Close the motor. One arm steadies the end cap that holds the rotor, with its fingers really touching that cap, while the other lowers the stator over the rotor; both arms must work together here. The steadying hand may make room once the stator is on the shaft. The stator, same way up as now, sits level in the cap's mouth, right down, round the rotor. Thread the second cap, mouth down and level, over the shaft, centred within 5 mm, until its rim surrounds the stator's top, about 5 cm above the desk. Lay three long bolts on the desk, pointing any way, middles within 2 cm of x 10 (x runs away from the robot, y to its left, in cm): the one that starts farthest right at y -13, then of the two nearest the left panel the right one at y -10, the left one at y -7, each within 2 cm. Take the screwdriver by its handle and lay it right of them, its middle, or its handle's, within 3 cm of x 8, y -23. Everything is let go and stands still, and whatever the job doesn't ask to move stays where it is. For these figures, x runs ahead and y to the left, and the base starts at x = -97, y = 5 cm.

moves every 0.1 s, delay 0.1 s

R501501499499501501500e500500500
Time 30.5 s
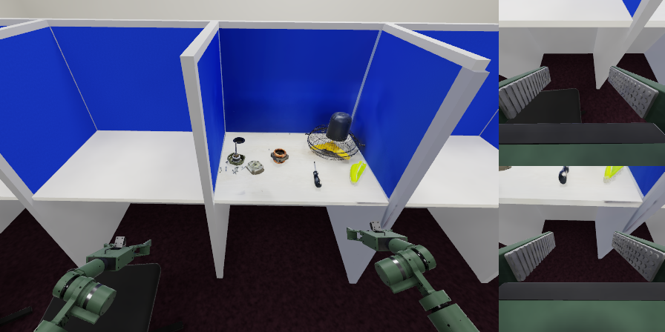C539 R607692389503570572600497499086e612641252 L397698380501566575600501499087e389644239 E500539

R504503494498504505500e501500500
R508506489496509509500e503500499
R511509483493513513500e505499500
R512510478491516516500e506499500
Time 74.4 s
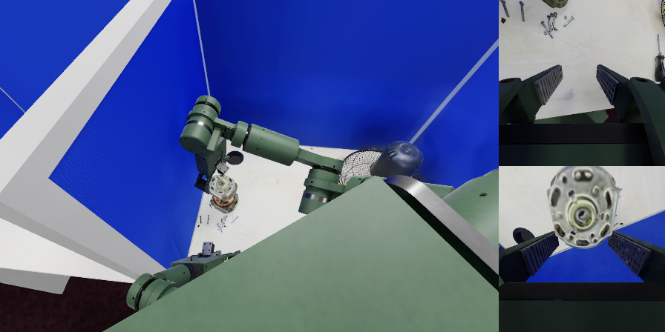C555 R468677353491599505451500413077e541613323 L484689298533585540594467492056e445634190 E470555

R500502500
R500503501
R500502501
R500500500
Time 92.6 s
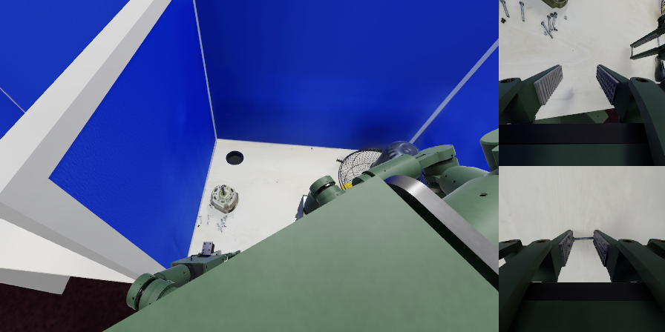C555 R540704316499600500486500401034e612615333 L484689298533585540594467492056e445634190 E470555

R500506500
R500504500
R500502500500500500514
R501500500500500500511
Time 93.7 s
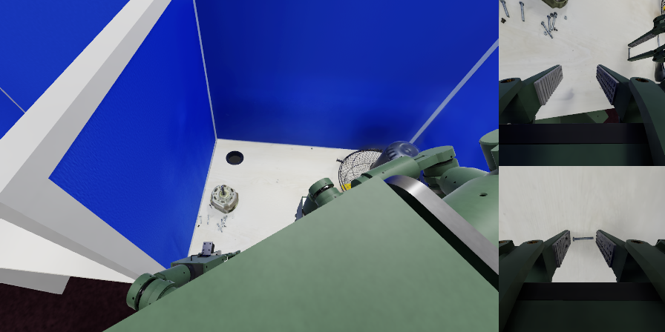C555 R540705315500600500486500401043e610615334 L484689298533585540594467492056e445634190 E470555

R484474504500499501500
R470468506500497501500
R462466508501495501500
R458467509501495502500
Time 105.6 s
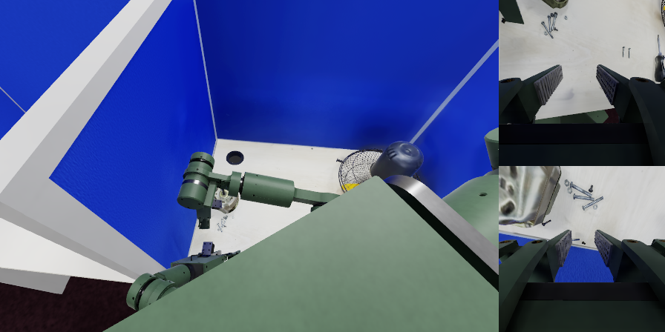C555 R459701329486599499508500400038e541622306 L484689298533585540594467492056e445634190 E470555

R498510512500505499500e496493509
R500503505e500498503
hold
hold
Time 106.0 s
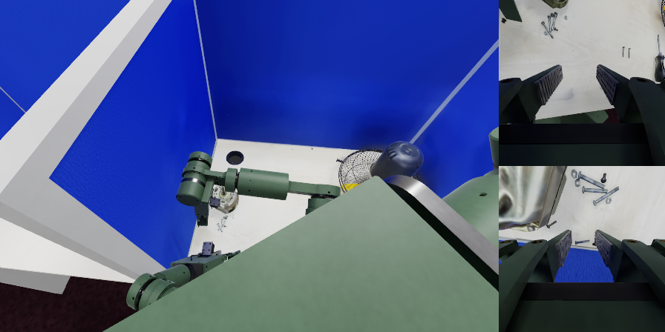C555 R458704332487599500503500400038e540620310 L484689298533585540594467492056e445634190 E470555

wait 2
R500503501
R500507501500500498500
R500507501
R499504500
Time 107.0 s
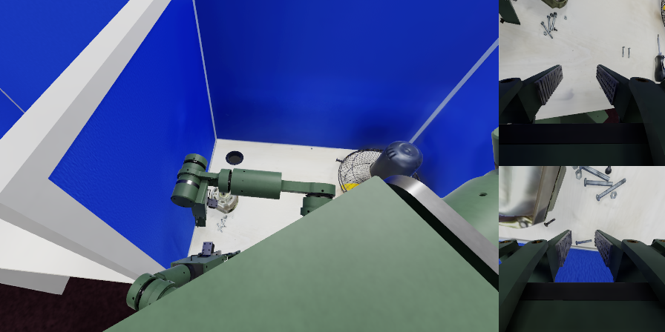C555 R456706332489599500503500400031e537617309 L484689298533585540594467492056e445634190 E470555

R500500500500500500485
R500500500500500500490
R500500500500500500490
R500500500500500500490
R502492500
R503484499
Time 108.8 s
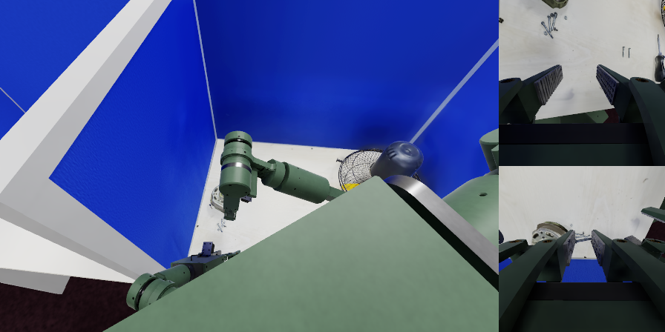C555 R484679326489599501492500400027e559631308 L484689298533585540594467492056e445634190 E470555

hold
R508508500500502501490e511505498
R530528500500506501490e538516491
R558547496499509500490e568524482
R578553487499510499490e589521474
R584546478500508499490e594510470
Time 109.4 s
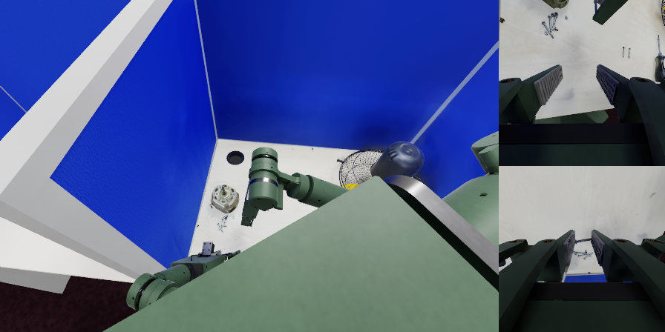C555 R505695324488599502480500402027e579635302 L484689298533585540594467492056e445634190 E470555

R574532475500505499490e582499473
R549516480e552495483
R520505491e519497494
R504501498
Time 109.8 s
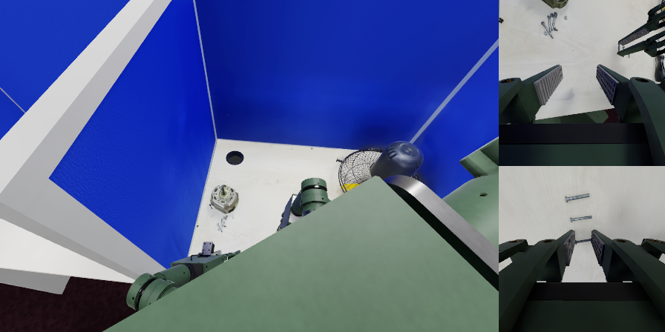C555 R526704316489599503475500403027e604637295 L484689298533585540594467492056e445634190 E470555

hold
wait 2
R500504500
R500508500
R501506500
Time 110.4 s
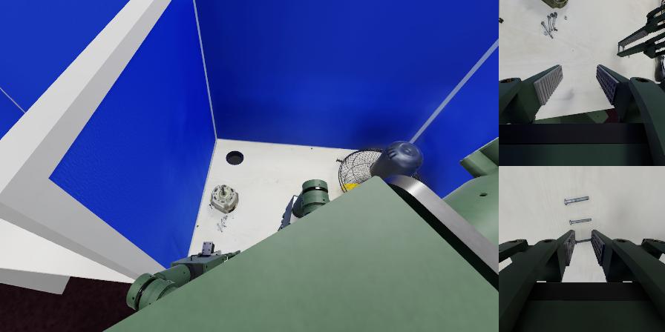C555 R526705316489599503475500403027e605636294 L484689298533585540594467492056e445634190 E470555

R501504500
R500502500500500500514
R500500500500500499511
R500500500500500499509
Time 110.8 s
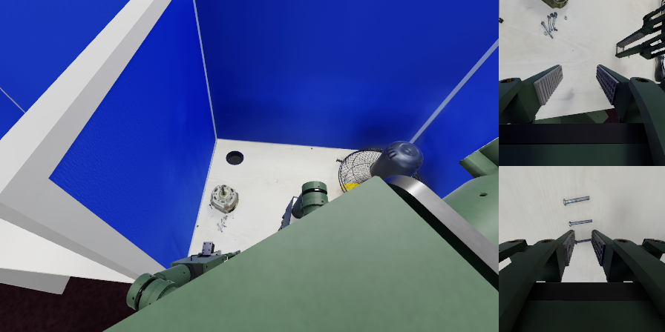C555 R526706316489599503475500403035e605636294 L484689298533585540594467492056e445634190 E470555

hold
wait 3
R500493500
R500486500
R508479498499506500514
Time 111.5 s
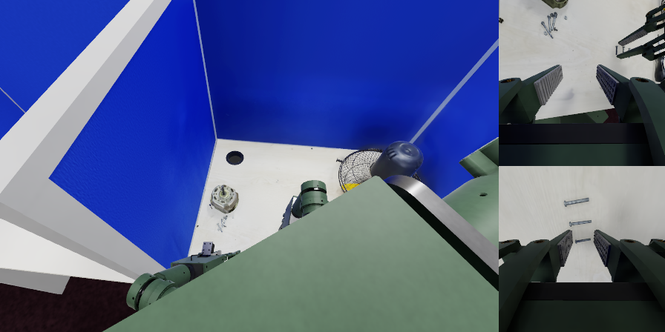C555 R526703316490599503475500403036e604637294 L484689298533585540594467492056e445634190 E470555

R516474495499511500514
R522474493498514499511
R527475491498517499500
R529476491498518499500
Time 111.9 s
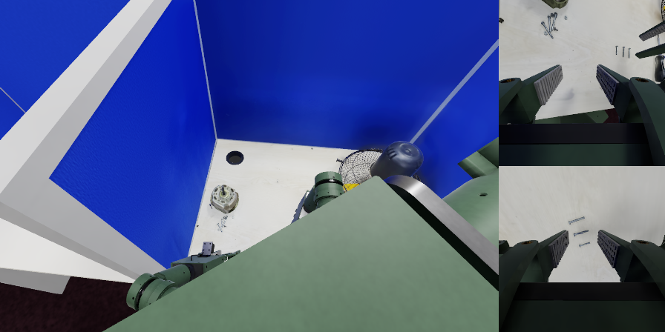C555 R536692314492600502455498411048e606637290 L484689298533585540594467492056e445634190 E470555

R529477490497517499500
R523481492498514499500
R518485494499511499500
R510492497499506499500
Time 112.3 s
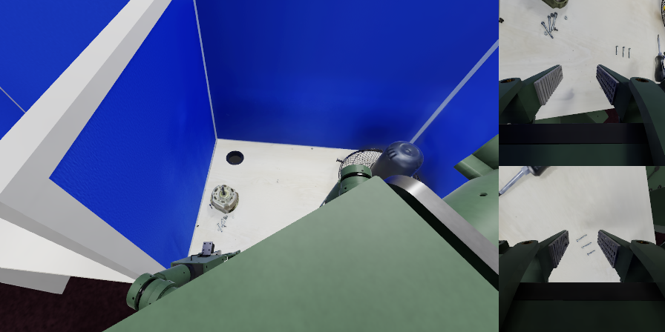C555 R547684310494600501437497423048e608637284 L484689298533585540594467492056e445634190 E470555

R502498499
hold
hold
hold
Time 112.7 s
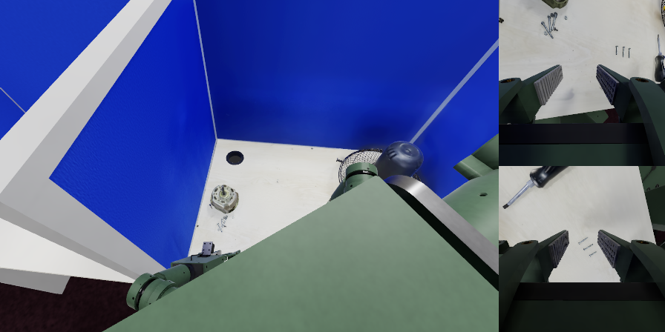C555 R547683310494600501435497424048e609636282 L484689298533585540594467492056e445634190 E470555

R503502500499504500500e503499496
R512507498496514500500e507498487
R524513496493525499500e512496477
R535517493490534497500e514494470
R544519489489540495500e515491466
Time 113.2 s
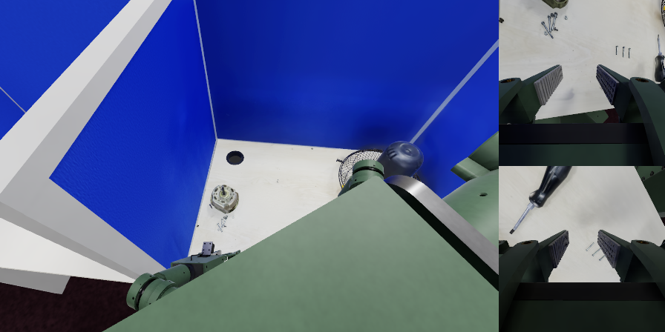C555 R557688309495600493413492452048e612635274 L484689298533585540594467492056e445634190 E470555

R549520487489540493500e515489464
R549518485491536493500e513488467
R541513486493530494500e512488472
R527507490496518496500e507492484
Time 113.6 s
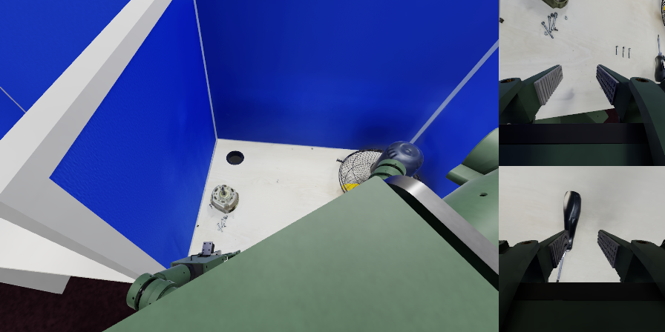C555 R577696303497598481400498505048e618631262 L484689298533585540594467492056e445634190 E470555

R511502496499506498500e502497494
R502500499
hold
hold
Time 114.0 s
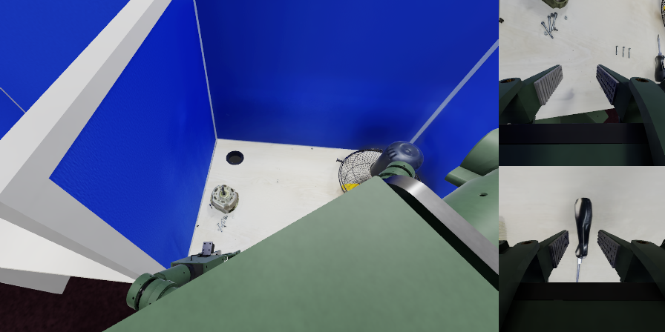C555 R579696302498598480401500511048e619629258 L484689298533585540594467492056e445634190 E470555

hold
R500506497500501500500
R500511495500503500500
R501513494499503500500
R501512495499502500500
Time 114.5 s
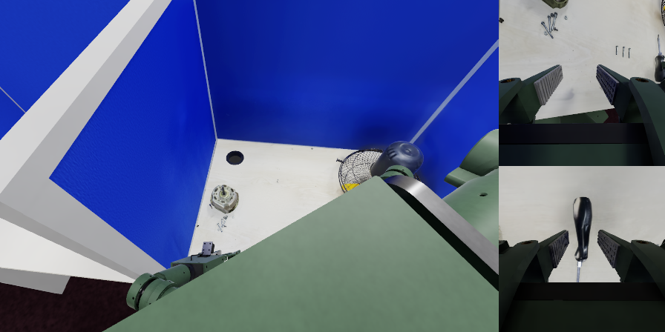C555 R579700301497598480401500514048e619628256 L484689298533585540594467492056e445634190 E470555

R500511496
R500510497
R500507498
R500505499
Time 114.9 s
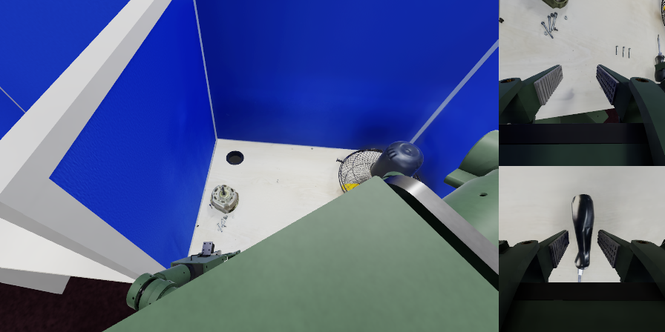C555 R579704299497598480401500515048e619627254 L484689298533585540594467492056e445634190 E470555

R500504499
R500502499500500500467
R500500500500500500467
R500500500500500500476
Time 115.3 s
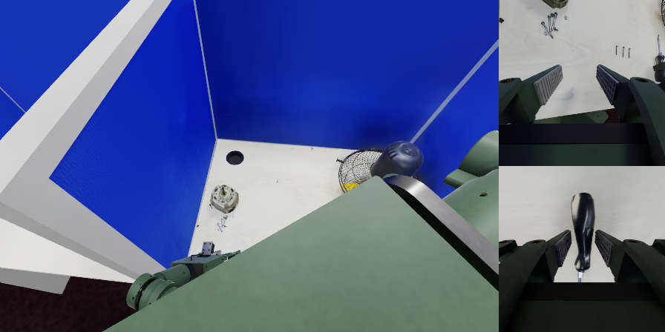C555 R579705299497598480401500515032e619627254 L484689298533585540594467492056e445634190 E470555

R500500500500500500484
R500500500500500500484
R500500500500500500484
R499493500
R498486501
R490485506
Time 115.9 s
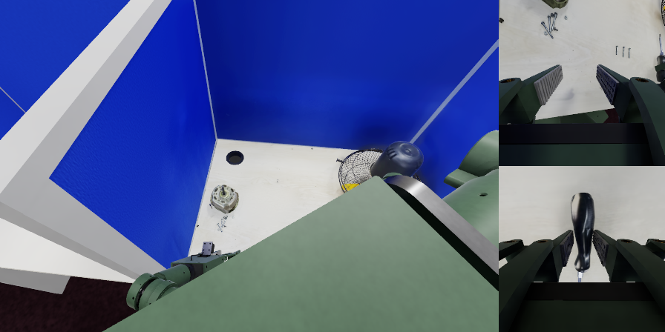C555 R579702299497598480401500515032e618628255 L484689298533585540594467492056e445634190 E470555

R483485509
R488491506
R496498502
hold
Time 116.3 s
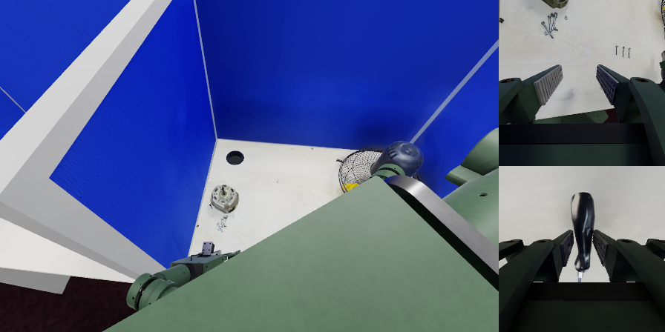C555 R575698301497598480401500515032e615631259 L484689298533585540594467492056e445634190 E470555

hold
R495501503
R490502506
R488503507
R487503506
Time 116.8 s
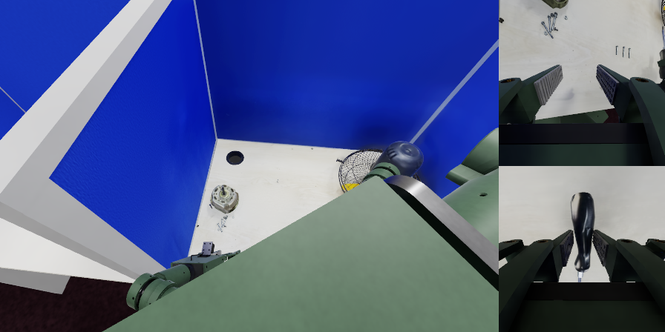C555 R571699303497598480401500515032e613633261 L484689298533585540594467492056e445634190 E470555

R489502505
R489503505
R489505506
R489506506
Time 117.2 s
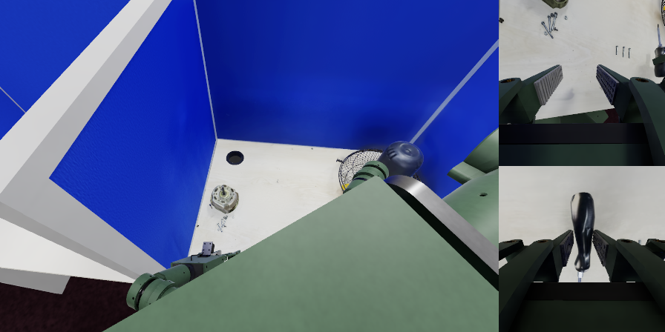C555 R567701305497598480401500515032e609635264 L484689298533585540594467492056e445634190 E470555

R491505505
R496506502
R499509500
R500507500
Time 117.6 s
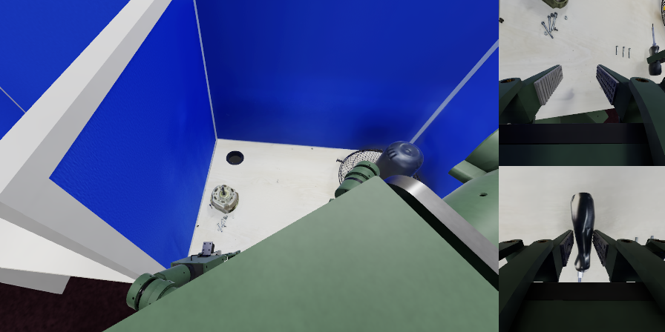C555 R564704307497598480401500515032e608635265 L484689298533585540594467492056e445634190 E470555

R501503500
R501501500500500500519
R500501500500500500519
R500500500500500500517
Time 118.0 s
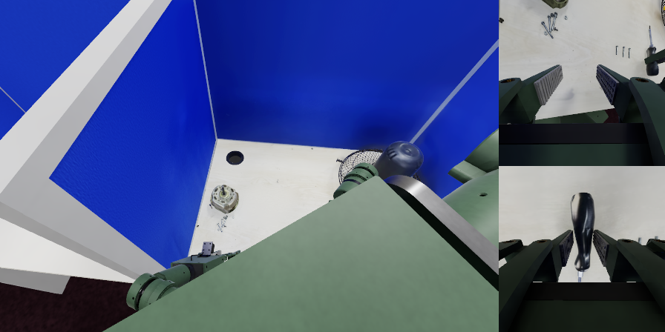C555 R564705307497598480401500515045e608635265 L484689298533585540594467492056e445634190 E470555

R500500500500500500505
hold
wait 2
R500491502
R501483503
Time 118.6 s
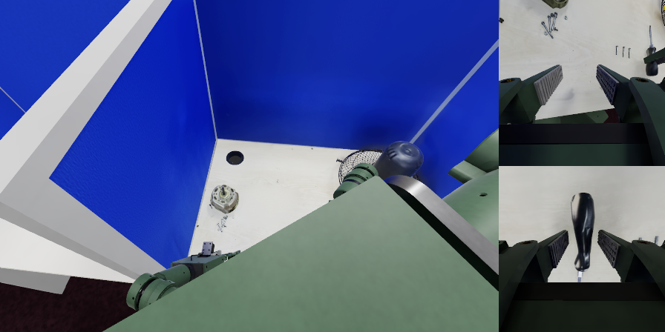C555 R565703307497598480401500514049e608635264 L484689298533585540594467492056e445634190 E470555

R500471507509500499500
R500460509517500498500
R500463505516500498500
R500469503513500498500
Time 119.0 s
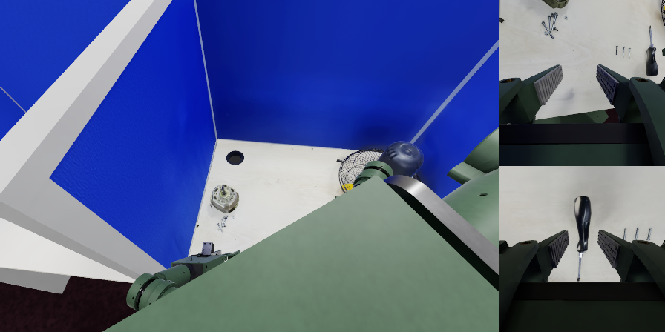C555 R565689310500600499401500515049e609634262 L484689298533585540594467492056e445634190 E470555

R499483501507500499500
R499497499
hold
hold
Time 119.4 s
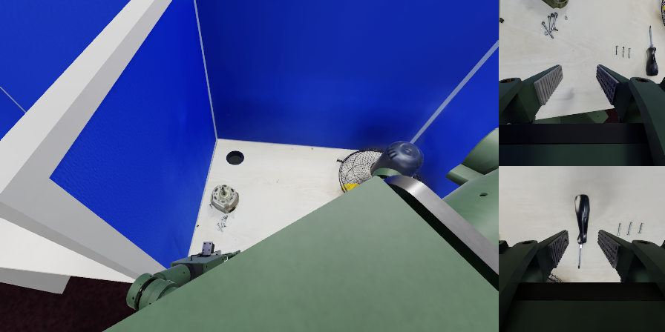C555 R565685310501600505401500515049e610633260 L484689298533585540594467492056e445634190 E470555

hold
hold
hold
hold
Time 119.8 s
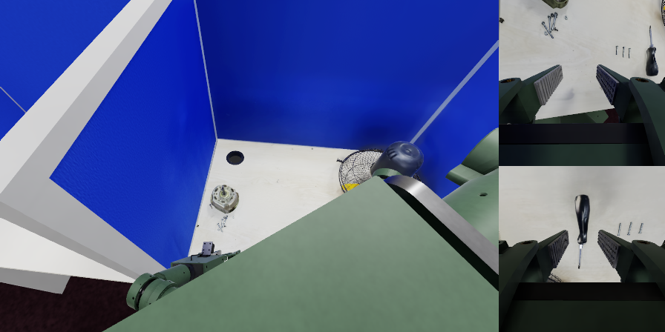C555 R565685310501600505401500515049e610633260 L484689298533585540594467492056e445634190 E470555

hold
hold
hold
hold
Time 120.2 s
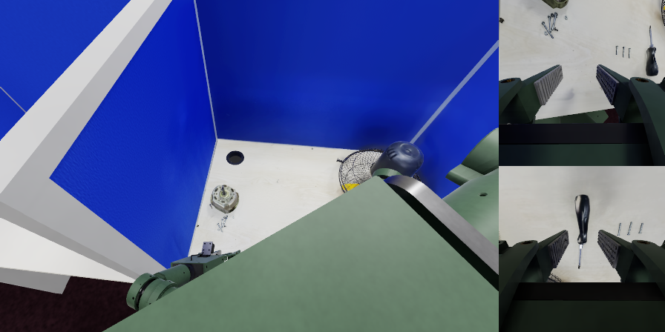C555 R565685310501600505401500515049e610633260 L484689298533585540594467492056e445634190 E470555

hold
hold
hold
hold
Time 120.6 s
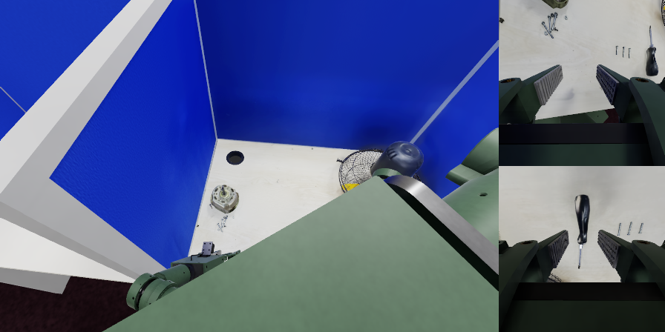C555 R565685310501600505401500515049e610633260 L484689298533585540594467492056e445634190 E470555

done
